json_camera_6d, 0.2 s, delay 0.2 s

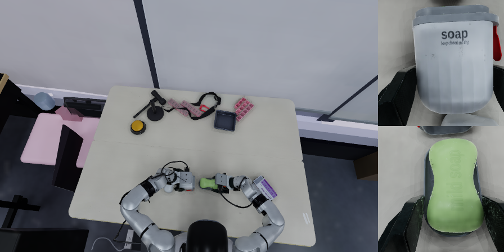R 121 285 1077, -73 23 65, 11 -89 44, 55. L -24 274 1077, 50 40 77, -7 90 -42, 67. Camera 1116, 0 -42 -91
{"right": {"position": [0.121, 0.285, 1.077], "rotation": [-0.678, -0.393, -0.621, 0.109, -0.890, 0.443], "gripper": 0.055}, "left": {"position": [-0.024, 0.274, 1.077], "rotation": [0.865, -0.154, -0.477, -0.074, 0.902, -0.424], "gripper": 0.067}}

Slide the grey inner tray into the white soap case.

{"right": {"position": [0.105, 0.280, 1.075], "rotation": [-0.672, -0.365, -0.644, 0.067, -0.896, 0.439], "gripper": 0.014}, "left": {"position": [-0.023, 0.274, 1.077], "rotation": [0.865, -0.153, -0.478, -0.074, 0.903, -0.423], "gripper": 0.026}}
